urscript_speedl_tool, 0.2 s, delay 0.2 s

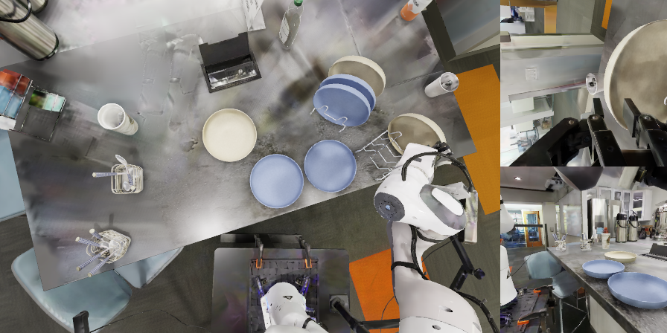R 601 706 129, 74 46 49, -39 89 -25, 28. Camera 988, 6 99 9, 100 -6 0

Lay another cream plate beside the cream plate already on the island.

speedl(in_tool([0.003, 0.002, 0.001, 0.00, 0.00, 0.00]), a=5)
rq_move(175)
